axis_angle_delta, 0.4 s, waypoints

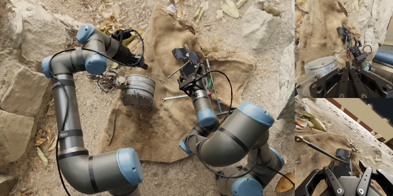R 602 -237 89, 89 -5 -45, 21 -83 52, 85. L 618 -25 233, -41 -64 -66, -20 -64 74, 0. Camera 352 33 1439, 11 -3 -99, -25 -97 0

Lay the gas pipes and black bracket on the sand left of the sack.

right position: 3.1 -0.2 -1.6; rotation: -0.62 0.77 -0.18 0.1; gripper: 8.5
left position: 0.0 0.0 0.0; rotation: -0.13 -0.75 -0.65 0.1
